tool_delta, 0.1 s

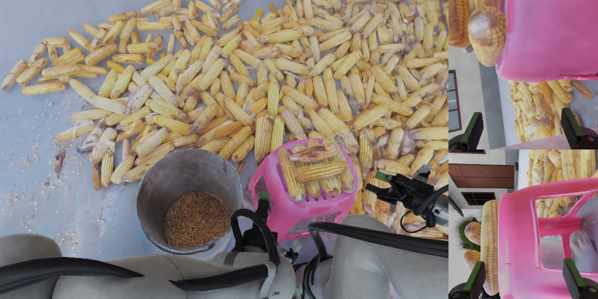R 469 828 368, -86 8 51, 10 99 1, 85. L 116 801 285, 25 28 93, -3 96 -28, 86. Camera 1099, 0 86 50, 100 0 0

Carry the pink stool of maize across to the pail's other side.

R493496498501498499500 L507515501517509513500
